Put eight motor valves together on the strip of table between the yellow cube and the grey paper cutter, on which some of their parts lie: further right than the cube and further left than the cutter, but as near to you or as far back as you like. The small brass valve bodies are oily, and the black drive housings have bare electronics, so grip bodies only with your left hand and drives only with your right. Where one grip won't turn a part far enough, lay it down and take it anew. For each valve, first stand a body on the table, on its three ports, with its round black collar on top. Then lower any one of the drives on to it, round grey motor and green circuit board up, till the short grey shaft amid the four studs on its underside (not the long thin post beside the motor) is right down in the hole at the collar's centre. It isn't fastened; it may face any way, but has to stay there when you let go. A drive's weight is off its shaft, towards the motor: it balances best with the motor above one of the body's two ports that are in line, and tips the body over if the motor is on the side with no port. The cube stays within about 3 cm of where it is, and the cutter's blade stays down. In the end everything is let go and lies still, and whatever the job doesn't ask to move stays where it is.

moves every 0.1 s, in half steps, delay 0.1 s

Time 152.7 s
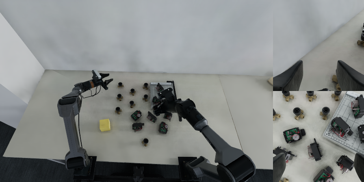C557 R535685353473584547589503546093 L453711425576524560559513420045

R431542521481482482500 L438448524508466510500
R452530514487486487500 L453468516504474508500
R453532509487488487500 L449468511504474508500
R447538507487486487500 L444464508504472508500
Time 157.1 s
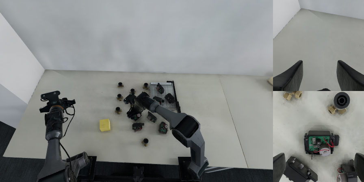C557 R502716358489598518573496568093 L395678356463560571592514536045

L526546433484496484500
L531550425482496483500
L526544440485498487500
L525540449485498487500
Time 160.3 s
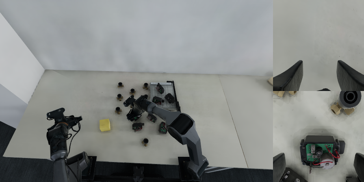C557 R501729360489598517573496568093 L407691335474576559592501538045

R496538507
R497530505
R501526503
R502514501499500502484
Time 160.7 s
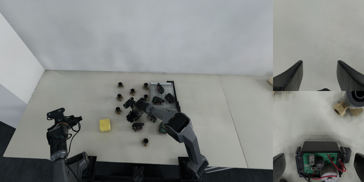C557 R500735361489598518573496568093 L407691335474576559592501538045

R502506501501500503484
R502502501499500502492
hold
hold
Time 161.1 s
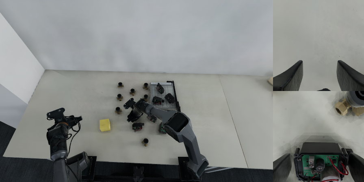C557 R500737361488598518572496569077 L407691335474576559592501538045

hold
hold
hold
R500500500500500500474
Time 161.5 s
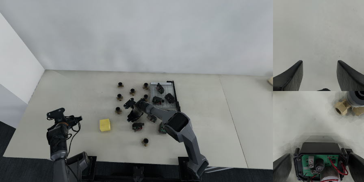C557 R500737361488598518573497569077 L407691335474576559592501538045

R500500500500500500474
R500500500500500500487
R500500500500500500487
R500500500500500500487
R499470497
R498440492499504502490
R494418469496516507490
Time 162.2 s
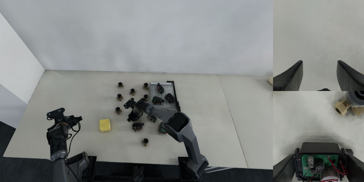C557 R500736360488598517573497569064 L407691335474576559592501538045

R490400450492530512490
R488408436490540515490
R489424423487544515490
R495438417484544513490
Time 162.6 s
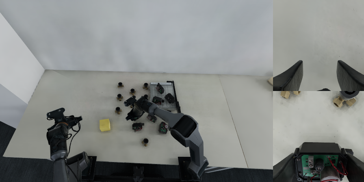C557 R500723354486598515582503556064 L407691335474576559592501538045

R500442418484544513490
R505448417483544510490
R508454416482544509490
R517472415481544507490
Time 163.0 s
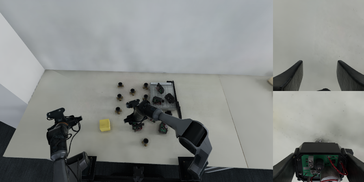C557 R500715343483598511592511537064 L407691335474576559592501538045

R522486414481544504490
R528498413478544500490
R532506413478542497490
R537510414478542497490
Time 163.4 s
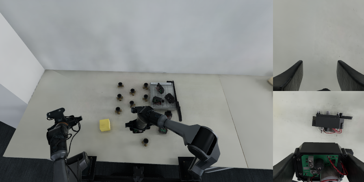C557 R504713327484599504598516509064 L407691335474576559592501538045

R536512418481542497490
R525506442487530498490
R521506451489526498490
R519504457491522499490
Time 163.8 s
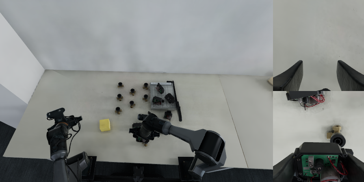C557 R510715315487599497598512487064 L407691335474576559592501538045

R521506459491522499490
R513502470494516498490
R510504478496514499490
R507504483496514499490
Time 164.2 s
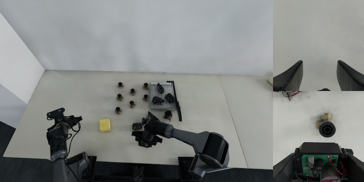C557 R514717310489599494597509476064 L407691335474576559592501538045

R510506482496514499490
R507504486497512501490
R503504495499508502490
R499506502
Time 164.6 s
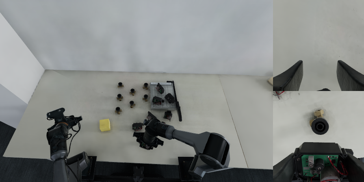C557 R516718307490599492595507470064 L407691335474576559592501538045

R497504505
R499506504
R501508506
R501506503
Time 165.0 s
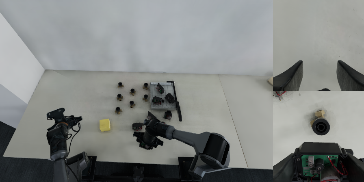C557 R515719308489599492595508469064 L407691335474576559592501538045

R501504503
hold
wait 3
R503506514496504495490
R508508524492508490490
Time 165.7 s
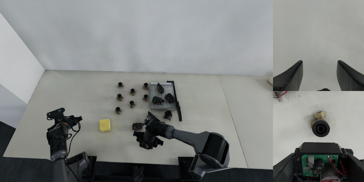C557 R515720309489599492594508468064 L407691335474576559592501538045

R509506530492510487490
R507500519494506491490
R506504509496504492490
R506508506496504492490
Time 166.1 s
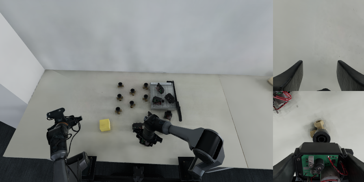C557 R516721313493599489593503464064 L407691335474576559592501538045

R504512505496504492490
R504506505496502495490
R503506502
R501508498
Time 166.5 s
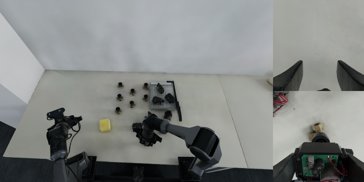C557 R516723313495599487593500462064 L407691335474576559592501538045

R499508497
R499508497
R499506497
R501504496
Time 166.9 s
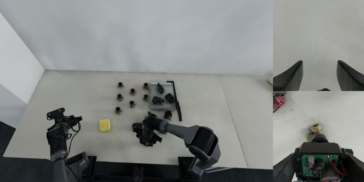C557 R516725313496599487593499462064 L407691335474576559592501538045

R501502496
R501500496
R502500497
R501500496
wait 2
R501504498
R501506498
R501504498
hold
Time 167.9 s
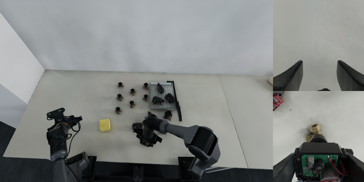C557 R517725313496599487593498462064 L407691335474576559592501538045

hold
hold
hold
R497500501
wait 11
R500504500
R501508498499500497490
R504510498498500496490
R505512496
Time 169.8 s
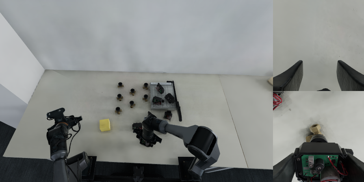C557 R517726313497599486593498462064 L407691335474576559592501538045

R504510498498500496490
R506510499
R506508499
R503504499
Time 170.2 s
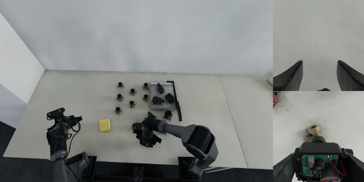C557 R517728313498599486592496462064 L407691335474576559592501538045

R503504499
R503502499
R504502498
R504502498
R503502499
R504502498
R504502498
R503502499
R504502498
R504502498
hold
hold
R500500500
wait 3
R500500500500500500516
R500500500500500500516
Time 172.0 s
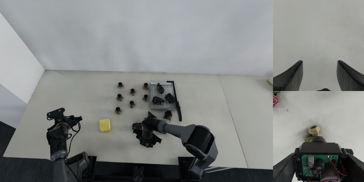C557 R517728313498599486592496462067 L407691335474576559592502538045

R500500500500500500511
hold
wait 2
R498470503
R498438506
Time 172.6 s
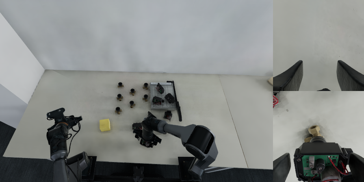C557 R517728313498599486592496462080 L407691335474576559592502538045

R510430531511500495500
R522434556521500490500
R526452561523502487500
R531468572527502485513
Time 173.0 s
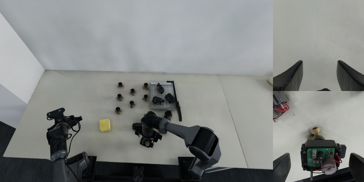C557 R517720316501599489593495462080 L407691335474576559592502538045

R533476580532502485513
R532482575531502487506
R528482579531504487500
R526480587533504486500
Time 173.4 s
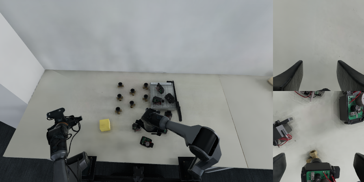C557 R523717328511599505592492461092 L407691335474576559592502538045

R523480581531502490500
R523478583533500491500
R523474588536500490500
R517474582533500491500
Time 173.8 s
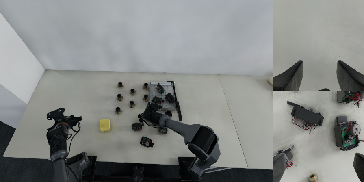C557 R528715339519596521591491459092 L407691335474576559592502538045

R515468585534500492500
R516464588536498490500
R514464579532498492500
R512462578534498492500
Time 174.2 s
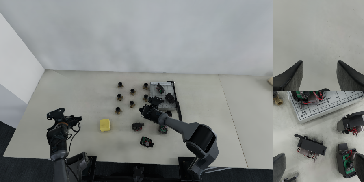C557 R531712350524591535591492458092 L407691335474576559592502538045

R510460574533498494500
R508462570531498494500
R505468557522498496500
R505482547518498498500
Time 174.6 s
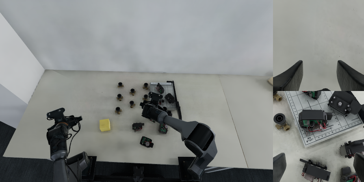C557 R533707361528582551591494459092 L407691335474576559592502538045

R505492542516498498500
R505498539513498499500
R506500533510498499500
R505500528508498498500
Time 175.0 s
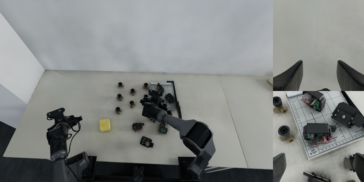C557 R533706367528578556591496459092 L407691335474576559592502538045

R507500526508498498500
R507500526508498498500
R508500524508498498500
R505500521507500500500
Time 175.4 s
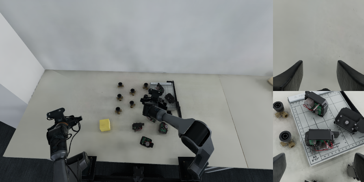C557 R534707370528576559592497460092 L407691335474576559592502538045

R505498513
R503498509
R503496507
R503496507
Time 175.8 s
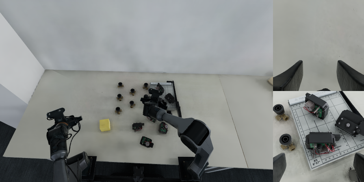C557 R534708372528574561592498460092 L407691335474576559592502538045

R503496507
R503496507
R504496505
R502496504
hold
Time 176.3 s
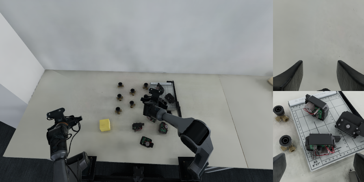C557 R534708372528574561592498460092 L407691335474576559592502538045

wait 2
R505524513
R511550527501498498500
R515572534
R515582534
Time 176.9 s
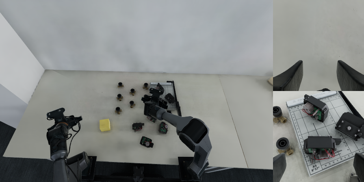C557 R536712375529573562592498460092 L407691335474576559592502538045

R511564527
R510550521
R507542519
R505532513
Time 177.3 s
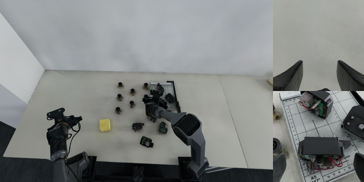C557 R538722379528573562592497461092 L407691335474576559592502538045

R505526511
R502514504501500503484
R502508501501500503484
R501504498500500500493
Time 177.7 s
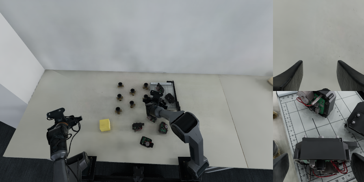C557 R538727382528574562592498461081 L407691335474576559592502538045

hold
hold
hold
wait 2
R501500498500502500474
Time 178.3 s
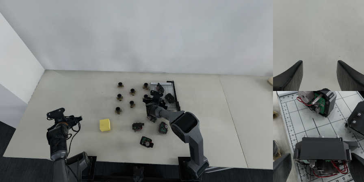C557 R538727382527574562592499461077 L407691335474576559592502538045

R500500500500500500474
R500500500500500500487
R500500500500500500487
R500500500500500500487
R498470499499504502490
R498438499499506504490
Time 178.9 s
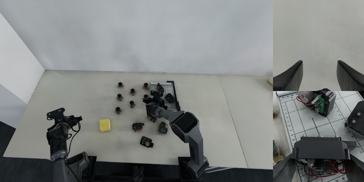C557 R539727381527574562592498461065 L407691335474576559592502538045

R492434494497516515490
R484436494495526525490
R474450492493530532490
R469464489491532535490
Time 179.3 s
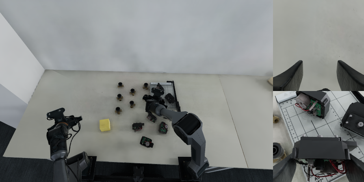C557 R537721380527578556588504452065 L407691335474576559592502538045

R463468487489530538490
R458468486488528540490
R452466485488526540490
R446462483486524542490
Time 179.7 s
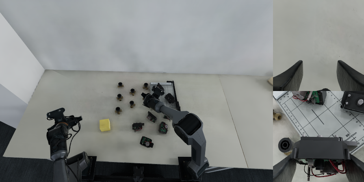C557 R531719377521587545576515436064 L407691335474576559592502538045

R439458483485522543490
R434454484487520544490
R427450482486518546490
R424450480483516547490
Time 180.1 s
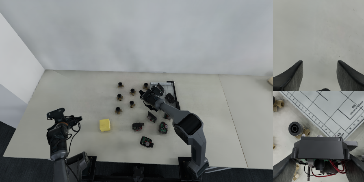C557 R522716373507594535562523425064 L407691335474576559592502538045

R421456478481512545490
R420464475481512545490
R421482474477510545490
R421496471475510544490
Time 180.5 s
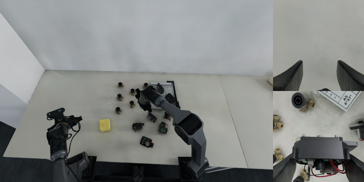C557 R510712368488597523548526416064 L407691335474576559592502538045

R421504474474512543490
R420506475474514543490
R419498484475516544490
R419492491478516543490
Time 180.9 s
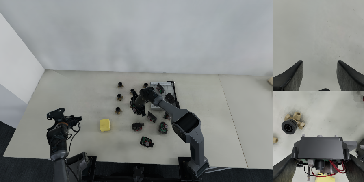C557 R499716361470595507537518409064 L407691335474576559592502538045

R420488497478518543490
R422484501480520544490
R423480506481522543490
R427476511481524543490
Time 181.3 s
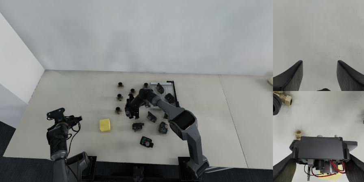C557 R487718357452587496525509404064 L407691335474576559592502538045

R431476516481524538490
R438476524484522535490
R447474525490520529490
R458478527495514521490
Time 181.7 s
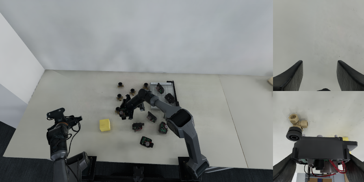C557 R478719356438578492513500401064 L407691335474576559592502538045

R465480527500510517490
R469480525504508512490
R473480523503506509490
R474480521503506509490
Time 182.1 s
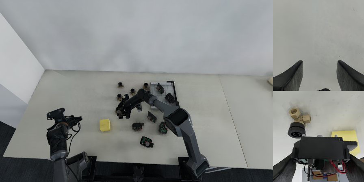C557 R474719359433574492508497400064 L407691335474576559592502538045

R474482521504504508490
R477482516504504508490
R478480514503504507490
R479480513503504507490
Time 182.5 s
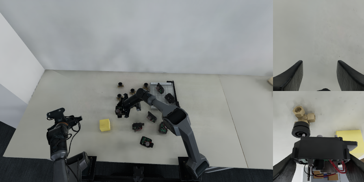C557 R472720360432573493508497400064 L407691335474576559592502538045

R482478512504504508490
R485478512504504508490
R486478510506504506490
R486478510503504507490
R486478510503504507490
R486478510503502507490
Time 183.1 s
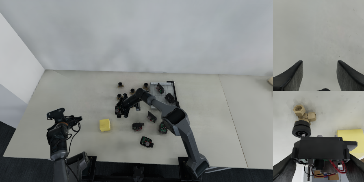C557 R471721361432573493507497400064 L407691335474576559592502538045

R490480508504502505490
R492486504
R496492502
R497492501
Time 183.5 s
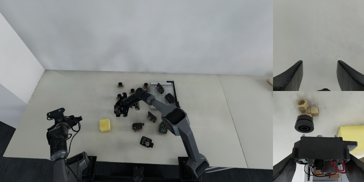C557 R470719362431572494506498400064 L407691335474576559592502538045

R499494502
R499494502
R499496502
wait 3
R493500514
R487500527
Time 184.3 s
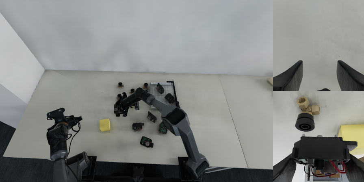C557 R469719362430572495506498400064 L407691335474576559592502538045

R484506530502500501490
R493518517
R498530506496498495490
R499534502496496495490
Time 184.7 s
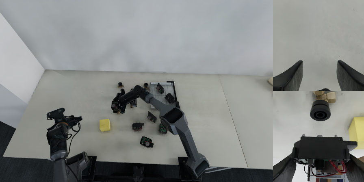C557 R465716368428569498504502400064 L407691335474576559592502538045

R499532502496496495490
R500530500498496496490
R501530496
R503532492
